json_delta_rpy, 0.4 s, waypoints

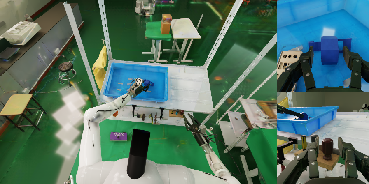R 477 -380 325, 90 41 14, 41 -91 4, 37. L 784 -59 348, 81 -50 -29, -53 -85 -2, 58. Camera -117 1 1281, 65 1 -76, 4 -100 3

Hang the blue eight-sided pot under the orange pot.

{"right": {"position": {"x": 0.1, "y": 0.0, "z": -0.2}, "grip": 0.40}, "left": {"position": {"x": 4.7, "y": -4.9, "z": -8.4}, "rotation": {"roll": 0.1, "pitch": -0.1, "yaw": -0.2}, "grip": 0.56}}
